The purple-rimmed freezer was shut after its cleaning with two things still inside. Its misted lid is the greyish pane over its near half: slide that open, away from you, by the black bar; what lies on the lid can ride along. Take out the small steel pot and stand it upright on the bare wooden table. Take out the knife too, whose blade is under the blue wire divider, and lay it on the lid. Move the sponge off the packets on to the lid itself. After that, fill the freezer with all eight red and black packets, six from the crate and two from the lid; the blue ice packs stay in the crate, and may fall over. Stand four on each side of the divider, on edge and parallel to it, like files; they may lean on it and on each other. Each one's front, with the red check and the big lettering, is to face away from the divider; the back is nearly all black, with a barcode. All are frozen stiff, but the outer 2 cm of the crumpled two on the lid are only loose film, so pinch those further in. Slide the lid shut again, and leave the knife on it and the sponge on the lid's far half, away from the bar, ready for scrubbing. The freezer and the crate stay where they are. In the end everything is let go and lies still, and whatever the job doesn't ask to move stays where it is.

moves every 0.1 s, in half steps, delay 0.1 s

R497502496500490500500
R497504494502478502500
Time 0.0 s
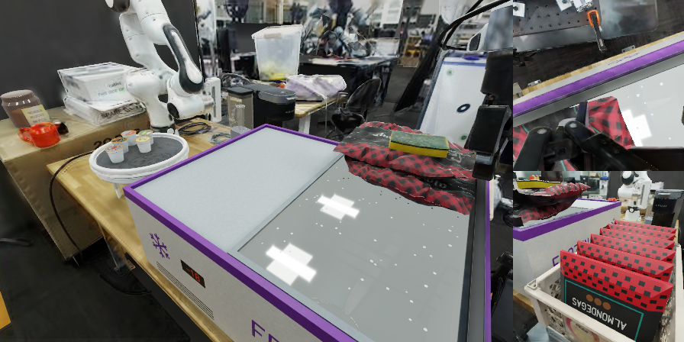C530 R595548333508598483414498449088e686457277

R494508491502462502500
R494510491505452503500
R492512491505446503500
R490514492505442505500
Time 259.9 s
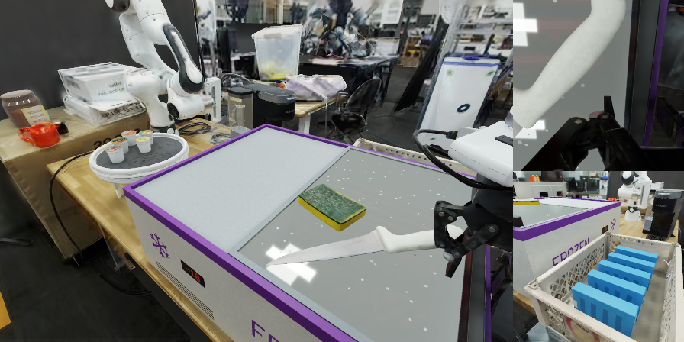C530 R577574307500600500579500438045e679460265

R502478500
R502456500
R502422502500502502511
R501394504500502502511
R503378504501502504529
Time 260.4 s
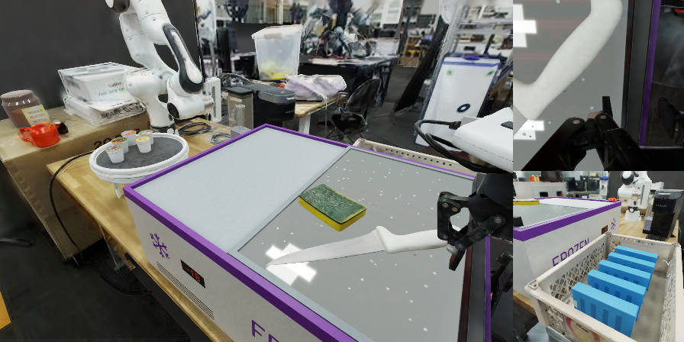C530 R577566307501600500579499438056e681462263

R502374500501502504521
R504392497501502504530
R503414495500500502520
R503448493498500502510
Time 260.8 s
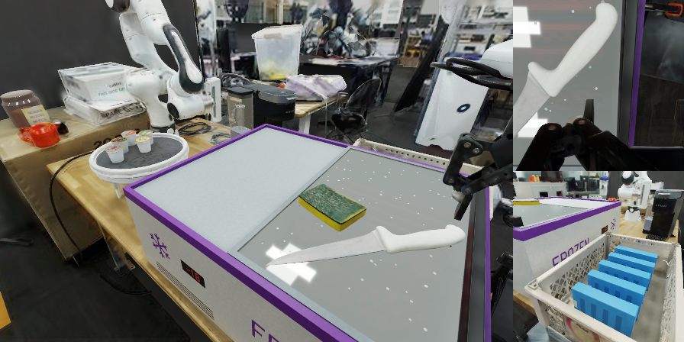C530 R577549308501600501578500438087e685464260

R503474493
R503490495
R503496495
R503496495
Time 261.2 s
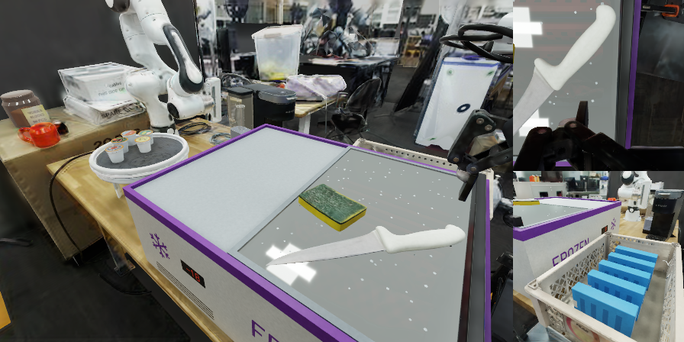C530 R577547308501600501578500438088e686465260

R503496495
R503498495
hold
hold
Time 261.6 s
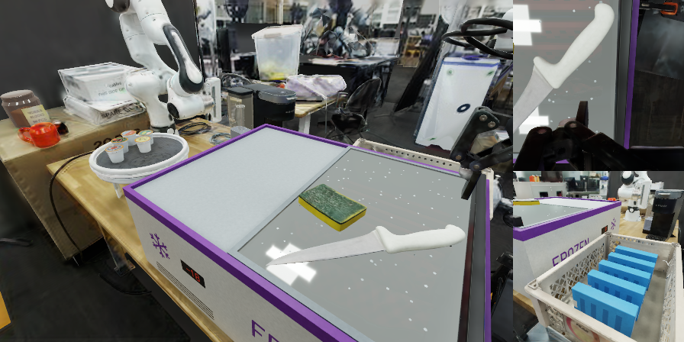C530 R577546307500600500578500438088e687464261

hold
R502504502
hold
hold
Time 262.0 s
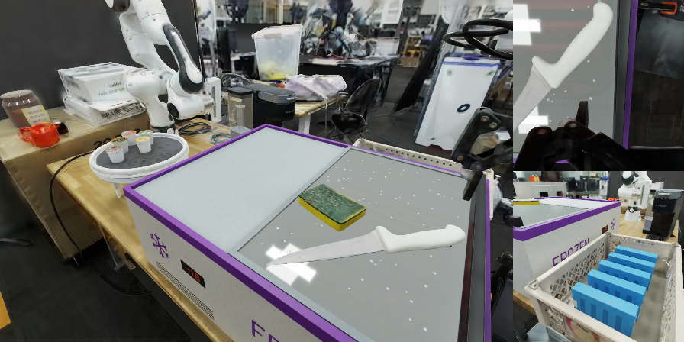C530 R577546307500600500578500438088e687464261

hold
hold
hold
hold
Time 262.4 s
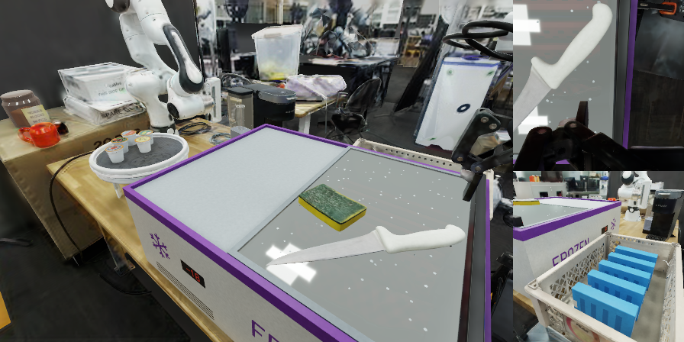C530 R577546307500600500578500438088e687464261

hold
hold
hold
hold
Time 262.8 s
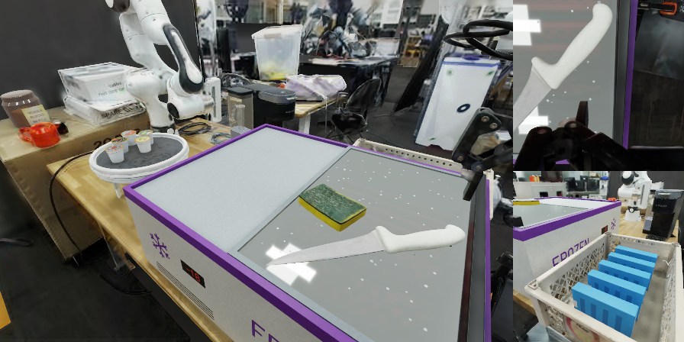C530 R578546307500600500578500438088e687465261

hold
hold
hold
hold
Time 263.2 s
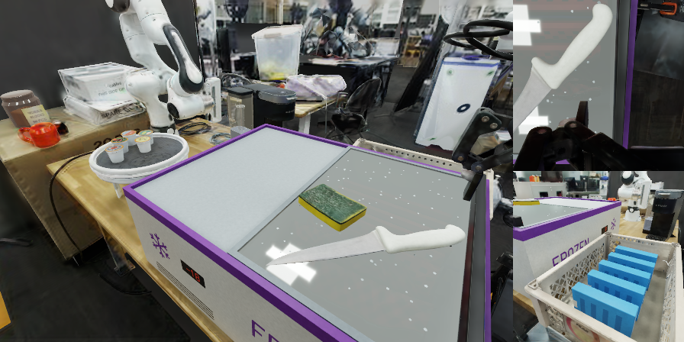C530 R578546307500600500578500438088e687465261

done
